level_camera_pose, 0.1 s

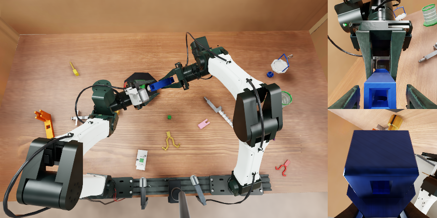R -6 620 314, -92 32 -22, 35 44 -83, 26. L -42 602 286, 88 14 45, 35 43 -83, 47. Camera 785, -1 95 32, 100 1 0
R498655329408532478535544417026 L490650322588514545535543417047

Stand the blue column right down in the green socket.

R498655329408532478535544417014 L490650322588514545535543417044
